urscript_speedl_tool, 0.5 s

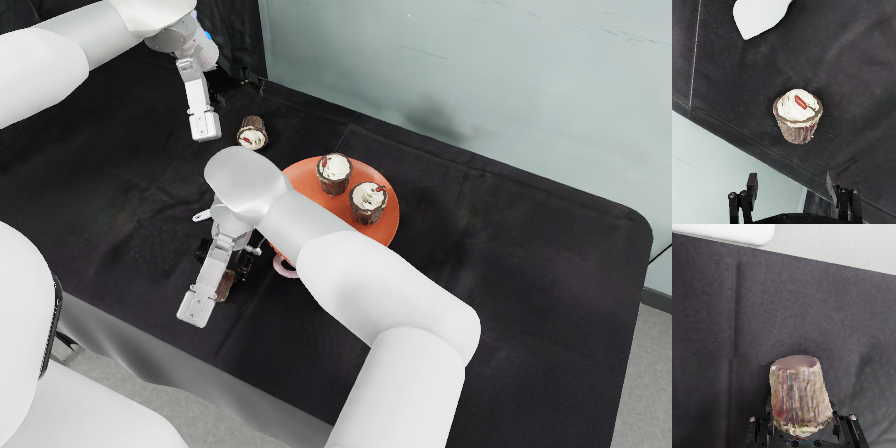R -194 835 441, -29 95 8, -91 -30 27, 50. L -183 758 768, 27 92 29, -95 30 -5, 71. Camera 871, 0 84 54, 100 0 0

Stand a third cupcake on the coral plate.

speedl(in_tool([0.001, 0.020, -0.063, 0.00, 0.00, 0.00]), a=5) # right
rq_move(124) # right
speedl(in_tool([0.000, 0.000, 0.000, 0.00, 0.00, 0.00]), a=5) # left
rq_move(0) # left
